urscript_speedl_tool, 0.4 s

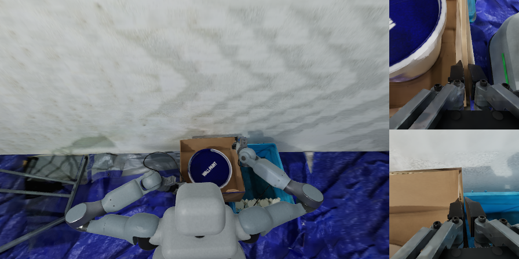R 285 1205 706, -3 71 71, 100 1 4, 6. L -33 1186 337, 66 75 -2, 2 -4 -100, 6. Camera 1650, -1 83 56, 100 1 0

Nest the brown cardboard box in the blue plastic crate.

speedl(in_tool([0.004, 0.131, 0.004, -0.02, -0.02, 0.00]), a=5) # right
rq_move(255) # right
speedl(in_tool([0.098, -0.009, 0.083, 0.01, -0.02, -0.01]), a=5) # left
rq_move(255) # left
